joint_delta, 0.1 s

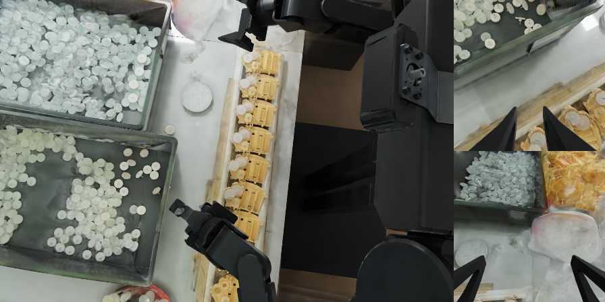R joints 28 13 -11 -128 -8 0 45, 399 -302 187, 83 -11 -55, -4 -99 14, 99. L joints 25 -48 -77 122 47 44 -44, 405 142 111, 43 -30 -85, -48 -87 6, 29. Torso joints 0. Base. Camera 341 144 931, 2 -18 -98, -99 -13 0

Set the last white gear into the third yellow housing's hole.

L541522535480520459440501
